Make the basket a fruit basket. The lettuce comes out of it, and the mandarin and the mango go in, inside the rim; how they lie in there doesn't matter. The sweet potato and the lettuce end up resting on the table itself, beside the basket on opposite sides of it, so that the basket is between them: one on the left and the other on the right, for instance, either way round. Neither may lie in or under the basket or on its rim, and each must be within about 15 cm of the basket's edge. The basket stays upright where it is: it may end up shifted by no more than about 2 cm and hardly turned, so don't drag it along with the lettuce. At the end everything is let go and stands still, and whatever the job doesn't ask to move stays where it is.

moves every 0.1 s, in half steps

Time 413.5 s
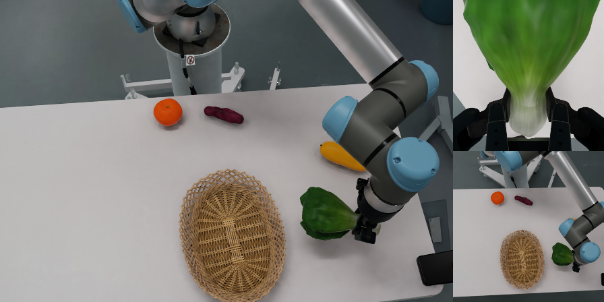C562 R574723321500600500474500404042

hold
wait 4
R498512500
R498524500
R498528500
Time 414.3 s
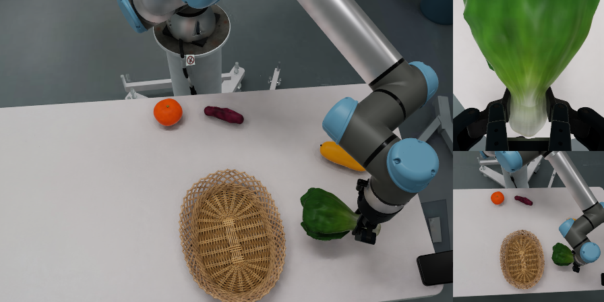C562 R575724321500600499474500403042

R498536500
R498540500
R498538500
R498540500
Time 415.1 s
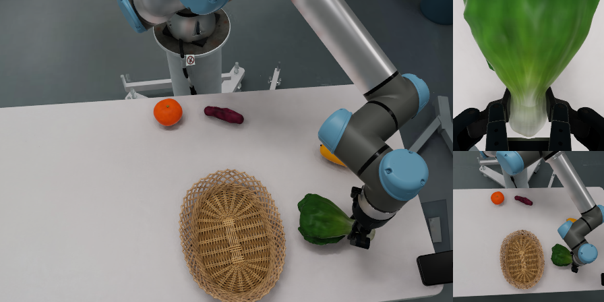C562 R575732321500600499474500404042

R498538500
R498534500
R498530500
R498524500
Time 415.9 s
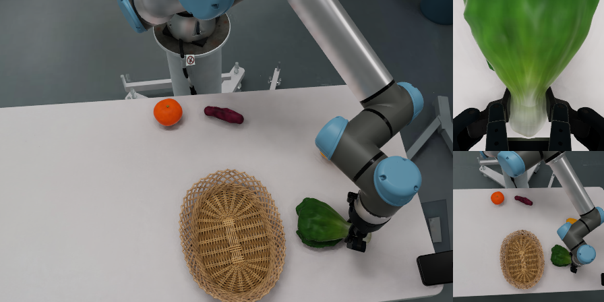C562 R575739321500600499474500404042

R498504502502500500540
R498502502500500500540
R500498500500500500540
R500476502500500500539
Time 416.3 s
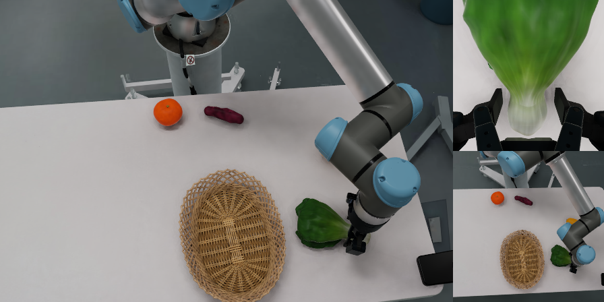C562 R574739321500600500474500404065

R500454504500500500522
R502424528500500500507
R504398550500500500506
R505406561
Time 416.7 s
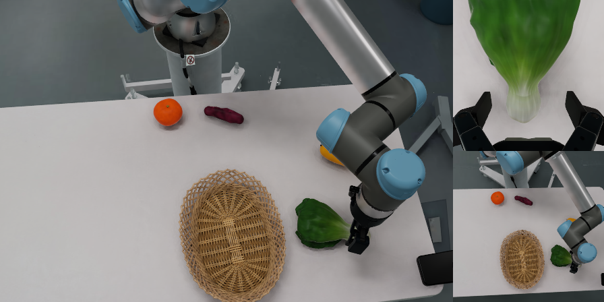C562 R574732323500600500474500404087

R505422563
R505448546
R504468530
R503482518
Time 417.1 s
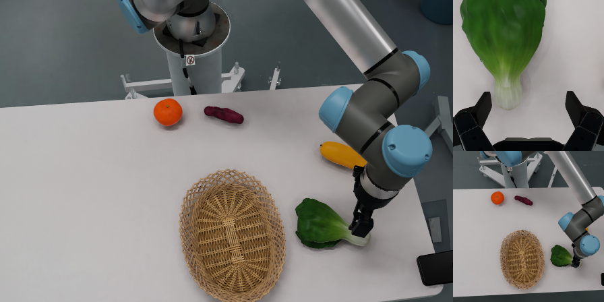C562 R575725329500600500474500404087

R503490510
R504494504
hold
hold
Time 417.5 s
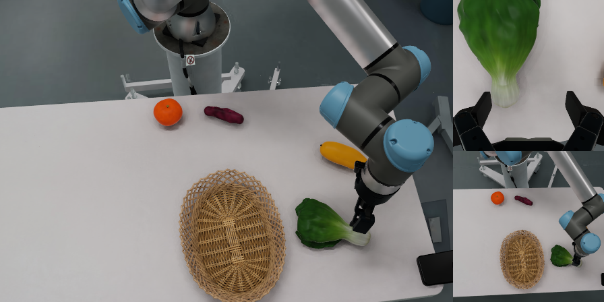C562 R575724331500600500474500404087

hold
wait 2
R498502498
R498504498
R498504500
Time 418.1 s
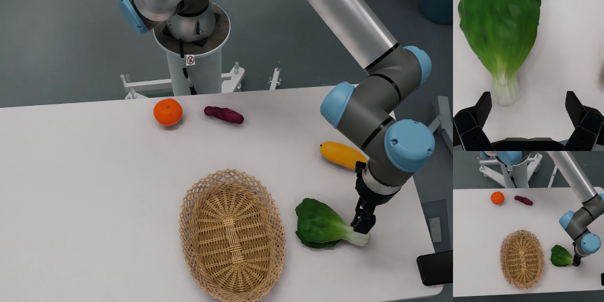C562 R575724330500600500474500404087

hold
hold
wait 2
R505502518500502500500
R515506565500510500500
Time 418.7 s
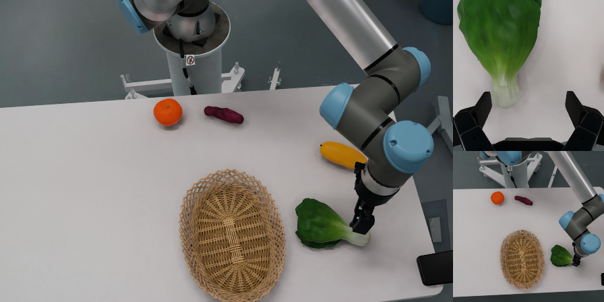C562 R575725330500600500474500404087

R524512628498520500500
R528516691498530500500
R519524730498538500500
R504528737498538500500
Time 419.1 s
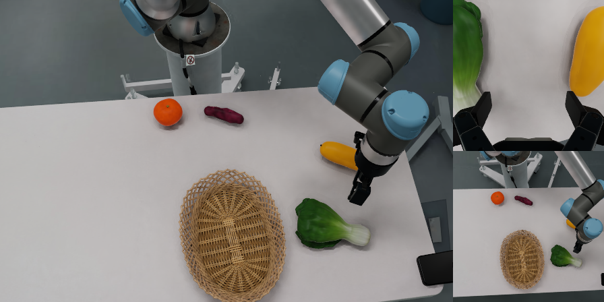C562 R578727346500600500465500406087

R493524700500532500500
R491518640500522500500
R492510586500514500500
R497504546500508500500
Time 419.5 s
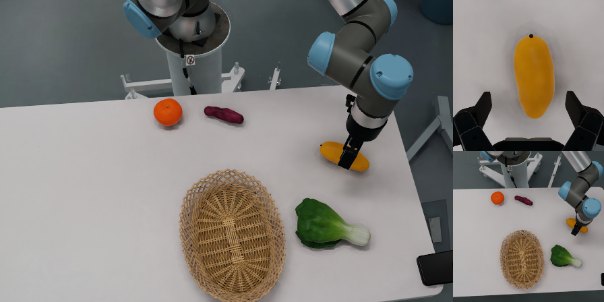C562 R577730369499600500453500412087

R500500522
R501498510
R502496504
R502496502
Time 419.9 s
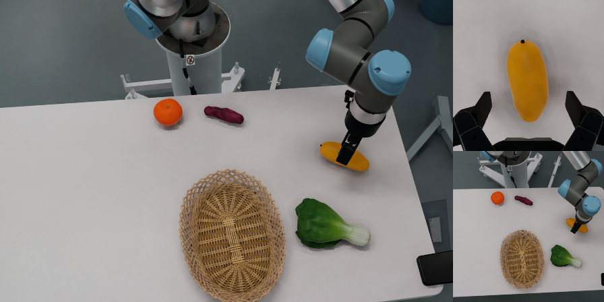C562 R577730371499600500452500412087

R502496500
hold
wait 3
R502512498500492500500
R504524496500486500500
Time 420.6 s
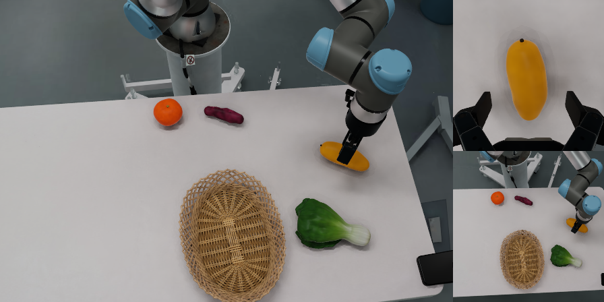C562 R577730371500600500453500412087

R504524496500486500500
R506534494500484500500
R506538494500480500500
R504544496500484500500
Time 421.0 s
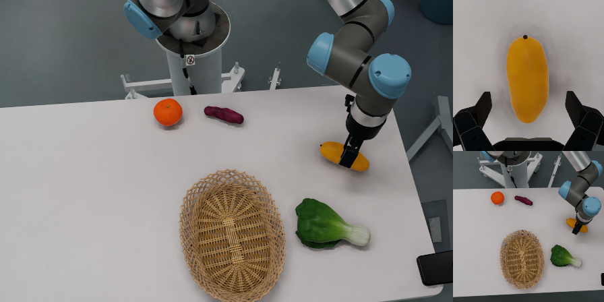C562 R578733371500600500459500409087

R504548496500488500500
R502546498500494500500
R500542500
R498532500
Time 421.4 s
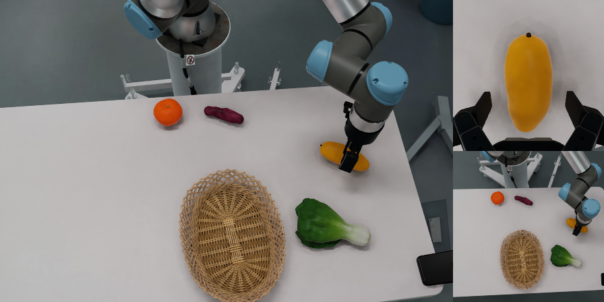C562 R579738370500600500462500407087

R498524502
R498518502500500500478
R498512502500500500478
R498508500500500500478
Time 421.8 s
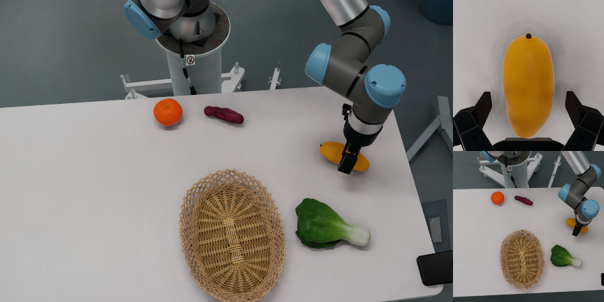C562 R579739370500600499462500407080

R498506500
R498506500502500500493
R498506500
R498504500
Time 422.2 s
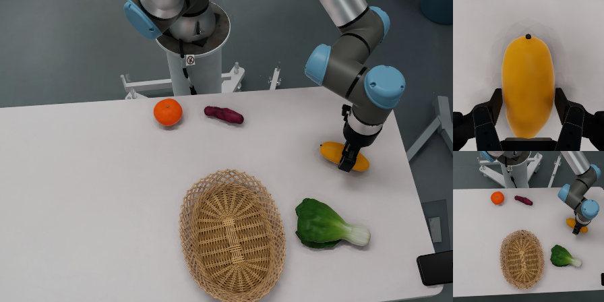C562 R579740371500600500462500407065

hold
hold
hold
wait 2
R500498500498500500460
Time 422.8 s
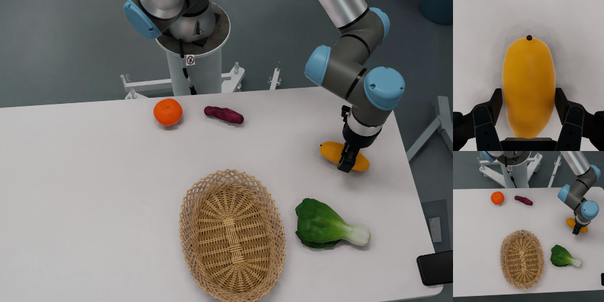C562 R578740370500600500462500407065

R500498500498500500460
R500500500498500500460
hold
R502498502500500500460
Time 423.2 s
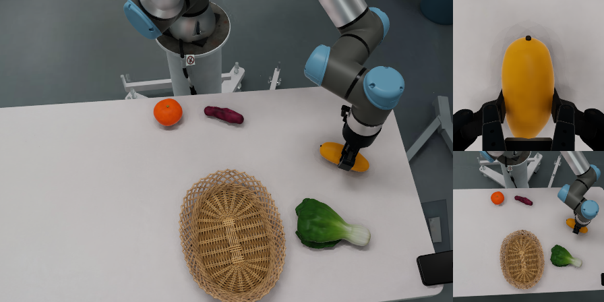C562 R578740370500600500462500407052

R500500502500500500460
R500500502500500500460
R500500502500500500460
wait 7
R500498498
R500482498
R498464498
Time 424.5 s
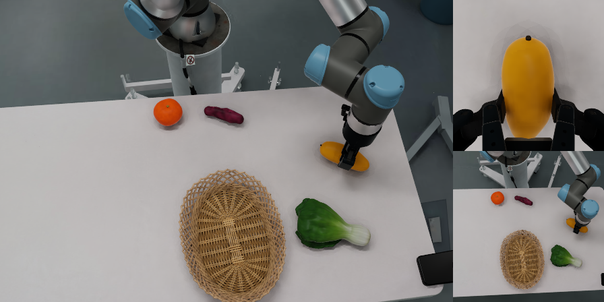C562 R578740371500600500462500407051

R490428493
R483398489
R462380477
R442370468
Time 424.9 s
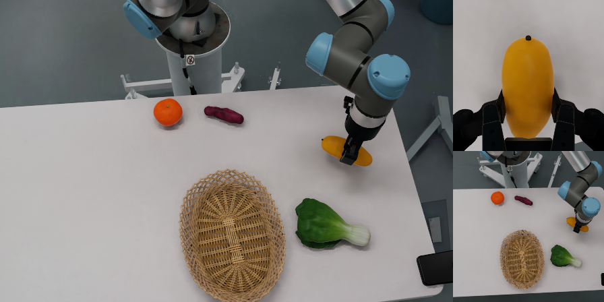C562 R576729369500600500462500407051

R419376456
R402384446
R419414456
R442444468
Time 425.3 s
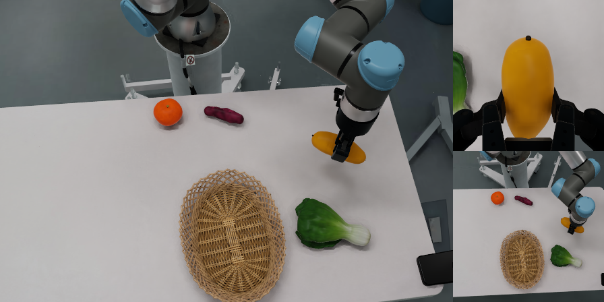C562 R567716364500600500462500407051

R465468481
R483484491
R490492495
R496496498
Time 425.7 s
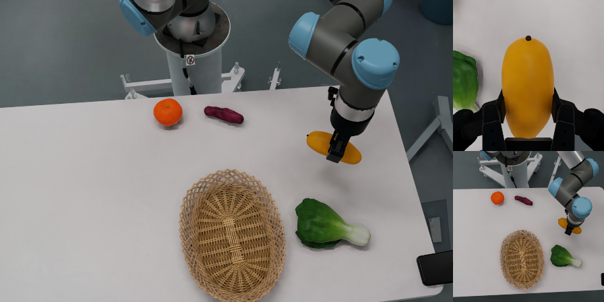C562 R564713362500600500462500407051

hold
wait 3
R479504482500506500490
R424512438500522500490
R344524384500544500490
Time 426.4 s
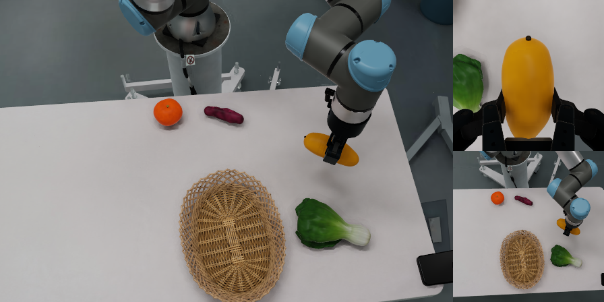C562 R560713359500600500459500409051

R262538338500566500490
R290534362500558500490
R250540359502566500490
R313530402502548500490
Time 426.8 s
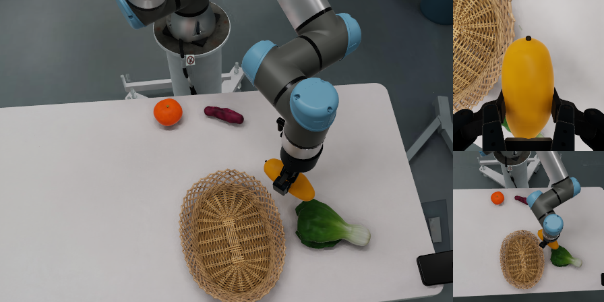C562 R534717342500600500438500422051

R298532409502550500490
R325528427500542500490
R370522448500532500490
R414516467500520500490
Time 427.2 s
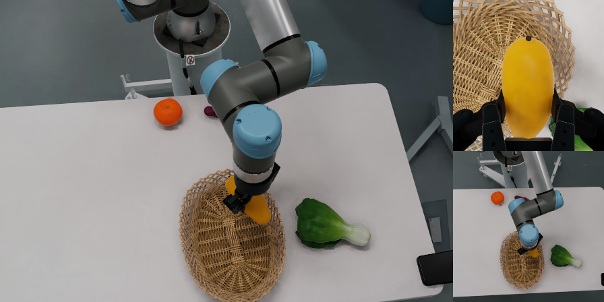C562 R513720332500600500425500434051

R453510482500512500490
R479506492
R490504497
R496504498
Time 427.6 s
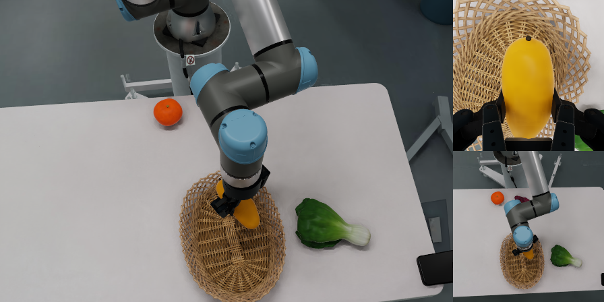C562 R509720331500600500423500436051

hold
hold
hold
hold
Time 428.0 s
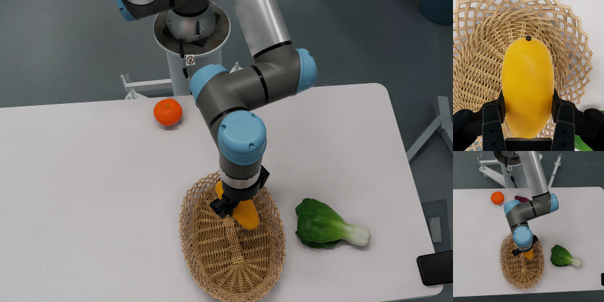C562 R509721331500600500422500437051

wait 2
R502510502
R502522502
R502528502
R500536502
R500542502
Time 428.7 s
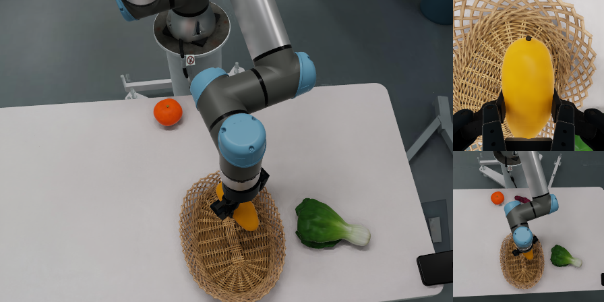C562 R509724331500600500422500437051

R500538502
R500540502
R500542502
R500538502
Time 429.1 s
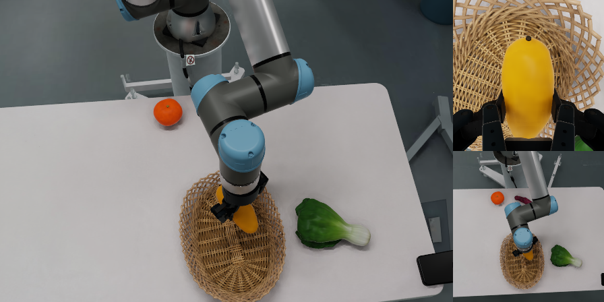C562 R509728331500600500422500437051

R500542502
R500544502
R500538502
R500534502
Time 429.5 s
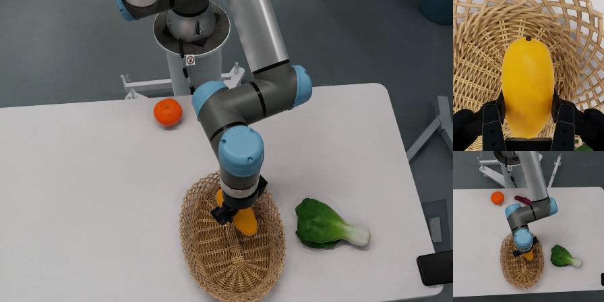C562 R509733331500600500422500437051

R500530502
R500524502
R500520502
R500514502
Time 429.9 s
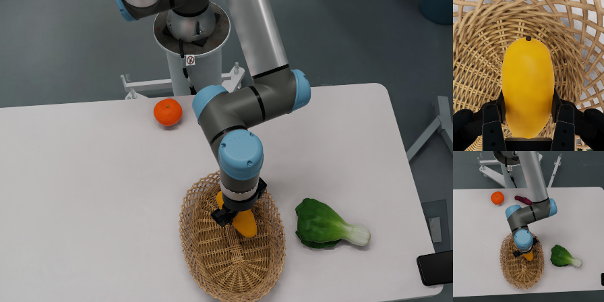C562 R509736331500600500422500437051

R500508502
R500506502500500500536
R500502502500500500536
R500502502500500500536
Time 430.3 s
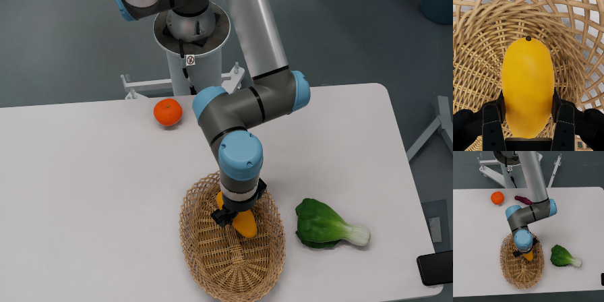C562 R509737331500600500422500437055

R500500500500500500536
R500478502500500500530
R500456504500500500514
R496426528
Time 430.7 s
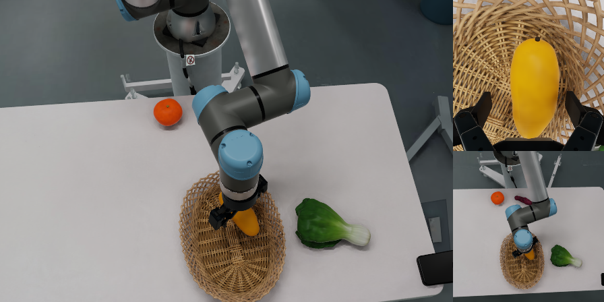C562 R509735331500600500423500437087

R494398550
R494408558
R493424560
R495450544
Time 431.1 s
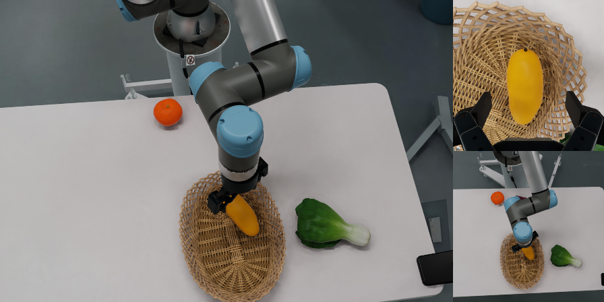C562 R508725337500600500423500437087

R496470530
R499482516
R499490508
R500492504
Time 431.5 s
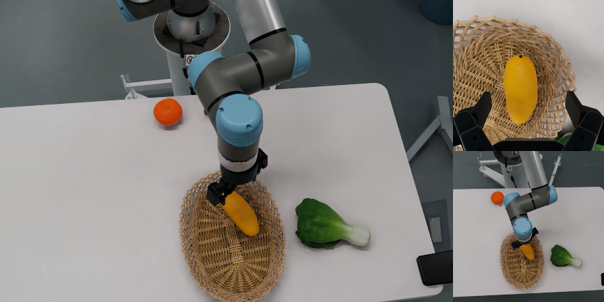C562 R508723340500600500423500437087

R500494502
R500496500
hold
hold
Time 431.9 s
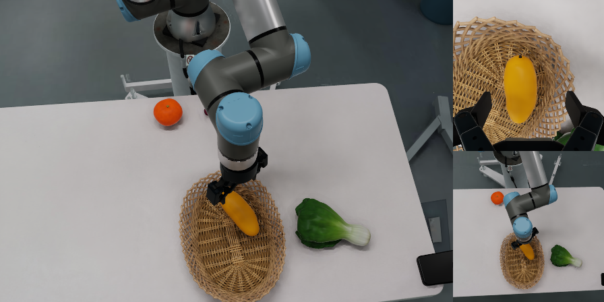C562 R508722340500600500422500437087

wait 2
R501500508500496500500
R505500536500490500500
R508502579500480500500
R509506625500468500500
R505514671500456500500
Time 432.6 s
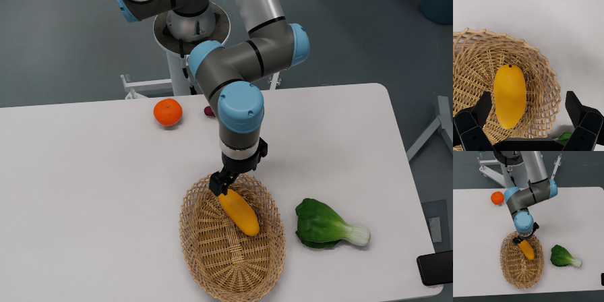C562 R509722346500600500426500433087

R496522708500446500500
R485534731500440500500
R472544743500438500500
R460552738500438500500
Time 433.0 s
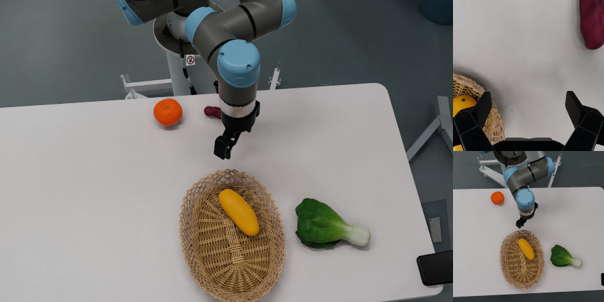C562 R508725375500600500445500416087

R453558719500442500500
R454556685500450500500
R461546639500462500500
R473532590500476500500
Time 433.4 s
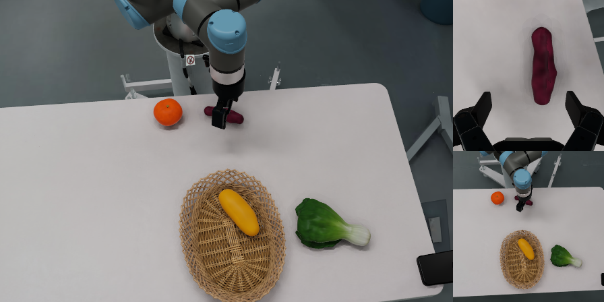C562 R503731398500600500464500407087

R482520553500486500500
R490510527500492500500
R495506514
R497504508
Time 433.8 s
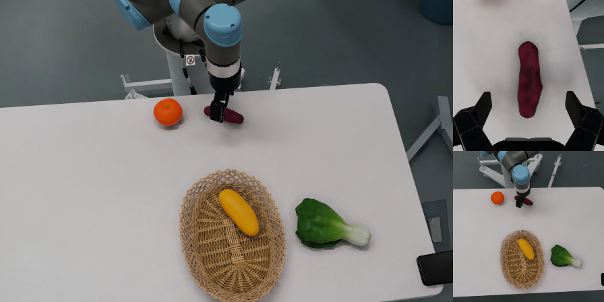C562 R501733402500600500468500405087

R500502504
hold
hold
hold
hold
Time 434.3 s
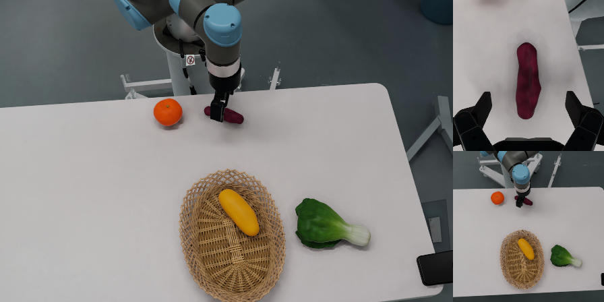C562 R501733403500600500469500405087

R500512498500500500482
R500524498500502500482
R500524500500502500482
R500532500
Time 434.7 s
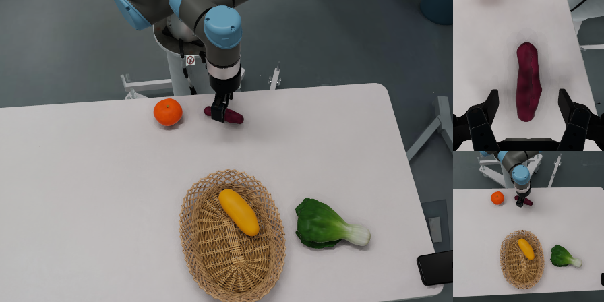C562 R501735403500600500469500405071

R500536500
R500530500
R500528500
R500526500
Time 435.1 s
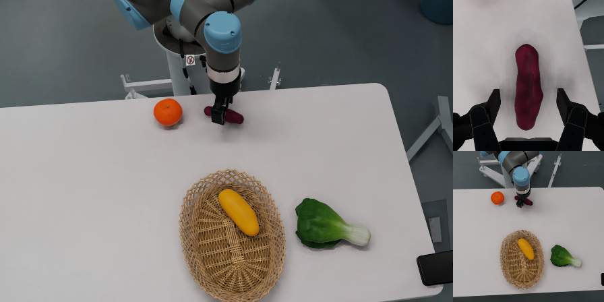C562 R501739403500600500469500405069

R500522500
R500518500
R500512500500500500480
R500508500500500500479
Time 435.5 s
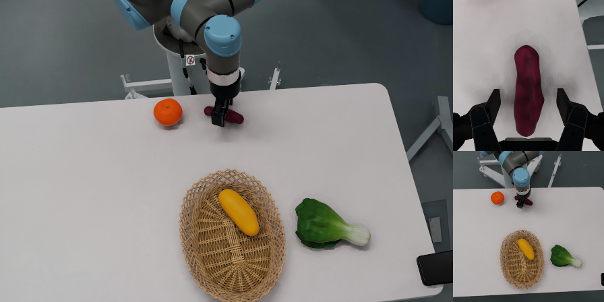C562 R501741403500600499469500405069

R500504500500500500460
R498502500500500500460
R498502500502500500460
R498500500502500500460
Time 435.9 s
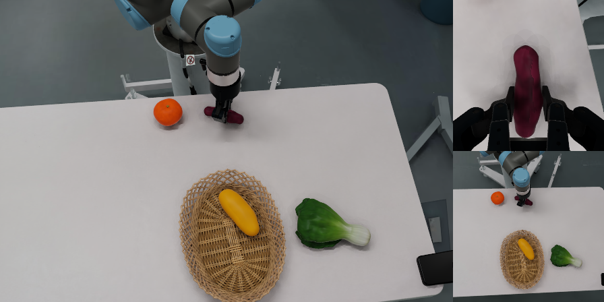C562 R501741403500600499469500405035

R500500500502500500464
R498500500500500502464
R498482500500500502465
R498464500
